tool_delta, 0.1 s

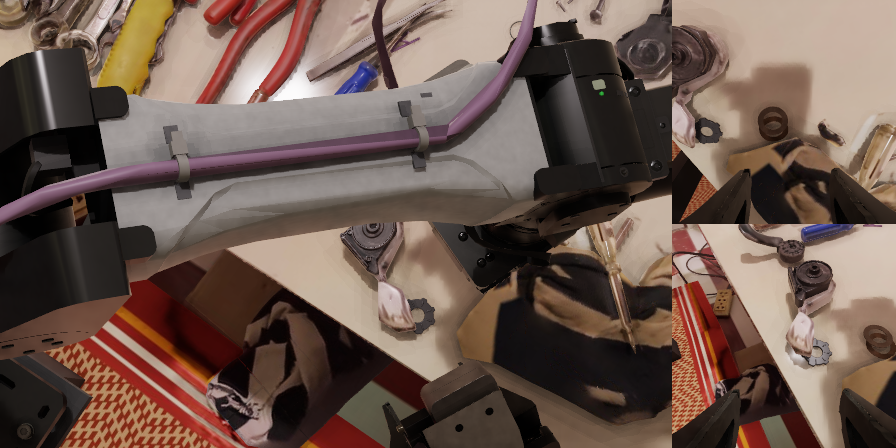R 66 723 8, -38 57 73, 88 -1 47, 52. L 111 697 126, 3 100 0, 83 -2 55, 39. Camera 784, 0 98 18, 100 0 0

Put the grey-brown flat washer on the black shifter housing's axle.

R501500502501501502499 L499494520504501499499
